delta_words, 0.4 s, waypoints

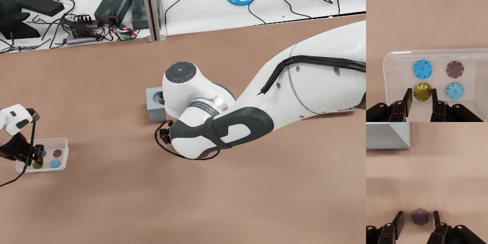R -34 782 393, -3 100 0, 99 3 13, 50. L -511 770 336, 0 100 0, 100 0 2, 33. Camera 799, -4 85 52, 100 4 0

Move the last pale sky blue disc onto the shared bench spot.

R right 47 up 48 away 20 tipaway 0 open 1 L right 31 up 63 away 1 ccw 1 open 1
